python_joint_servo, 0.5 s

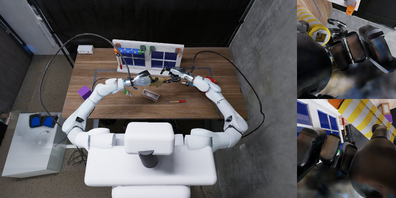R joints -30 -63 -39 -94 8 33 13, 534 -85 260, -7 79 -60, -90 -31 -30, 52, tips -28 -131 246, -26 -194 247, -5 -142 145, 20 -138 143, 37 -147 131. L joints 35 54 27 -119 83 -34 17, 502 -6 283, 65 -41 -64, 11 -78 61, 40, tips -45 142 232, -45 193 230, -20 155 132, 0 156 130, 15 166 116. Camera -180 -10 1308, 46 2 -89, 2 -100 -2
right.servo_j([-0.524, -1.102, -0.687, -1.643, 0.134, 0.573, 0.230])
right.gripper.move(0.052)
right.move_thumb(-0.028, -0.131, 0.246)
right.move_index(-0.026, -0.194, 0.247)
right.move_middle(-0.005, -0.142, 0.145)
right.move_ring(0.020, -0.138, 0.143)
right.move_little(0.037, -0.147, 0.131)
left.servo_j([0.614, 0.936, 0.465, -2.080, 1.445, -0.587, 0.305])
left.gripper.move(0.040)
left.move_thumb(-0.045, 0.142, 0.232)
left.move_index(-0.045, 0.193, 0.230)
left.move_middle(-0.020, 0.155, 0.132)
left.move_ring(0.000, 0.156, 0.130)
left.move_little(0.015, 0.166, 0.116)

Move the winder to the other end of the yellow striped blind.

right.servo_j([-0.546, -1.170, -0.677, -1.531, 0.345, 0.716, 0.323])
right.gripper.move(0.054)
right.move_thumb(-0.027, -0.131, 0.246)
right.move_ring(0.021, -0.138, 0.143)
left.servo_j([0.775, 0.894, 0.420, -2.132, 1.175, -0.521, 0.290])
left.gripper.move(0.015)
left.move_index(-0.045, 0.194, 0.230)
